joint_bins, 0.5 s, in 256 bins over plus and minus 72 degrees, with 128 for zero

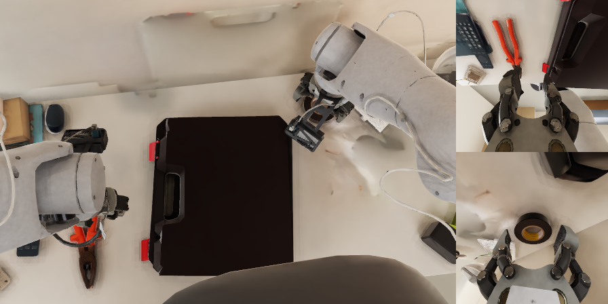R joints 7 -81 -63 -46 -77 -42 -26, 517 -212 16, 0 0 -100, 69 72 0, 93. L joints -39 -54 59 -115 -59 35 -26, 330 215 143, 0 0 -100, -6 -100 0, 40. Camera 189 20 1020, 24 -3 -97, -11 -99 0

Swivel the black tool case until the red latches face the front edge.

145 129 122 112 136 127 129 198 143 113 115 143 126 131 128 85
